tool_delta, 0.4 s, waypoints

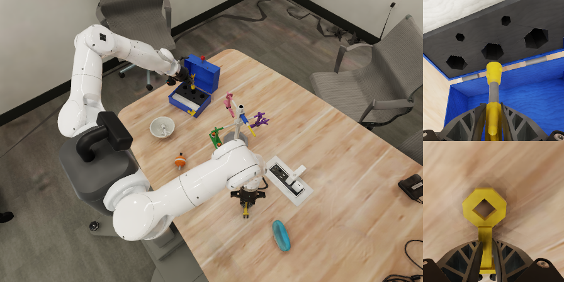R 150 1126 321, -1 95 -31, 100 0 -3, 11. L -106 998 977, 47 82 34, -58 -1 82, 13. Camera 1146, 0 86 51, 100 0 0

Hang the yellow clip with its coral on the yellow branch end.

R483501445500499502493 L499500500500500498494
